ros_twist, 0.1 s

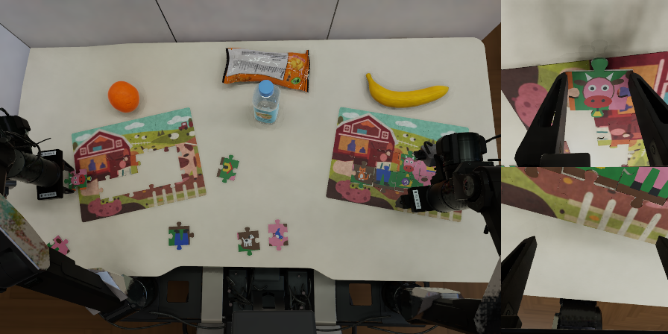R 222 -331 68, 0 1 -100, 11 -99 -1, 97. L 273 473 38, 0 0 -100, 99 12 -1, 49. Camera 147 -2 849, 19 5 -98, 1 -100 -5

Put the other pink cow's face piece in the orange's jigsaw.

right_twist: {linear: {x: 0.000, y: 0.000, z: 0.000}, angular: {x: 0.00, y: 0.00, z: 0.00}}
right_gripper: {position: 0.098}
left_twist: {linear: {x: 0.037, y: -0.088, z: -0.001}, angular: {x: 0.00, y: 0.00, z: -0.74}}
left_gripper: {position: 0.043}
